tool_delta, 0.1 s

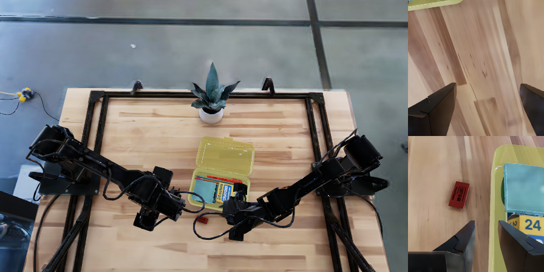R 74 987 174, -69 71 14, 13 -7 99, 19. L -139 925 199, 5 99 13, -31 14 -94, 55. Camera 1046, 1 91 42, 100 -1 0

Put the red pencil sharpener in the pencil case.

R485499481502513503499 L500500500500500500499
